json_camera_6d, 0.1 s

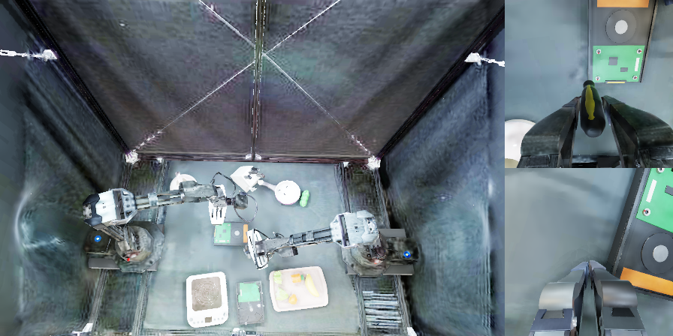R -22 347 1196, -37 33 87, -28 -93 23, 0. L -129 179 1145, 5 47 88, 3 88 -47, 20. Camera 1242, 2 -45 -89
{"right": {"position": [-0.022, 0.347, 1.196], "rotation": [-0.888, 0.158, -0.432, -0.280, -0.931, 0.235], "gripper": 0.000}, "left": {"position": [-0.129, 0.179, 1.145], "rotation": [0.998, -0.052, -0.033, 0.031, 0.882, -0.471], "gripper": 0.020}}

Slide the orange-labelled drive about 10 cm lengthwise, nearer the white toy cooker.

{"right": {"position": [-0.023, 0.346, 1.194], "rotation": [-0.886, 0.157, -0.436, -0.279, -0.932, 0.233], "gripper": 0.000}, "left": {"position": [-0.129, 0.179, 1.144], "rotation": [0.998, -0.052, -0.033, 0.030, 0.882, -0.471], "gripper": 0.000}}
